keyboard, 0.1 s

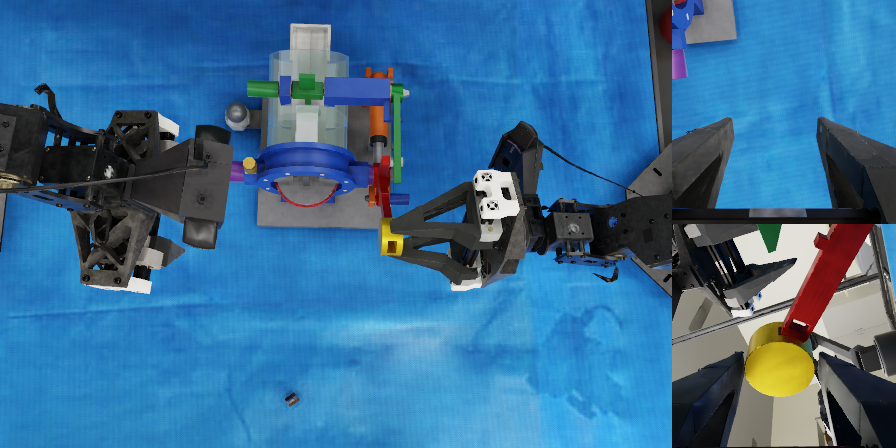R 78 622 121, -100 -3 -1, -2 94 -34, 36. L -133 617 131, 33 94 -5, -11 -2 -99, 39. Camera 809, 2 98 21, 100 -2 0

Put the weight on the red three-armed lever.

R> w1 x4 L> x1
